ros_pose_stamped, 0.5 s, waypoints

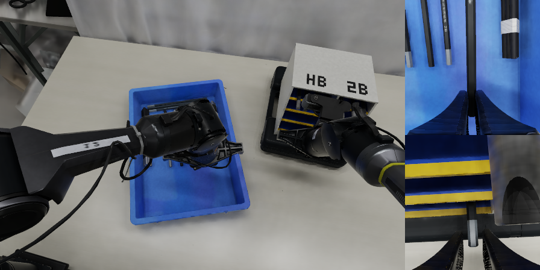R 423 -212 90, 41 0 -91, -1 -100 0, 16. L 328 19 85, 17 4 -98, 34 -94 2, 7. Camera 82 -42 654, 47 12 -87, 24 -97 0
right_pose: {position: {x: 0.4232, y: -0.2118, z: 0.0901}, orientation: {x: 0.978, y: -0.007, z: 0.209, w: 0.001}}
right_gripper: {position: 0.0164}
left_pose: {position: {x: 0.3284, y: 0.0189, z: 0.0853}, orientation: {x: -0.982, y: -0.170, z: -0.087, w: 0.006}}
left_gripper: {position: 0.0071}

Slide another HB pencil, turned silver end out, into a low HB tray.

right_pose: {position: {x: 0.3163, y: -0.2087, z: 0.1054}, orientation: {x: 0.978, y: -0.004, z: 0.211, w: 0.002}}
right_gripper: {position: 0.0296}
left_pose: {position: {x: 0.3023, y: 0.0484, z: 0.1131}, orientation: {x: -0.974, y: 0.213, z: -0.076, w: -0.014}}
left_gripper: {position: 0.0000}
